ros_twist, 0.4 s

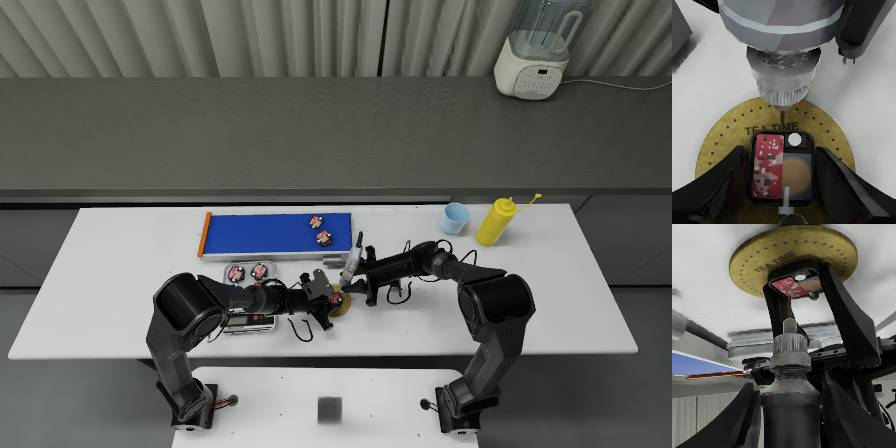R 266 -43 99, -1 83 -56, -100 3 6, 33. L 251 -8 18, 32 -59 -74, -90 -44 -4, 36. Camera -133 -25 933, 57 1 -82, 1 -100 0

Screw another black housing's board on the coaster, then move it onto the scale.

right_twist: {linear: {x: -0.002, y: -0.087, z: 0.014}, angular: {x: 0.02, y: -0.07, z: -0.29}}
right_gripper: {position: 0.008}
left_twist: {linear: {x: 0.018, y: 0.083, z: 0.077}, angular: {x: -0.07, y: -0.10, z: 0.21}}
left_gripper: {position: 0.025}
